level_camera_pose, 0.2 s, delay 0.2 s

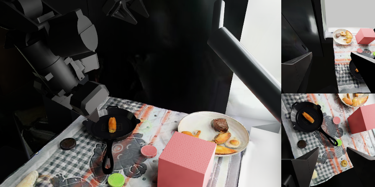R -119 317 453, 34 92 18, 72 -13 -68, 62. L -3 206 814, 69 65 -32, -41 -1 -91, 86. Camera 495, 0 51 86, 100 0 0
R470579363534592518572487432062 L499552453569565468459499409086

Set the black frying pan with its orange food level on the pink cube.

R479594373510593536598498478051
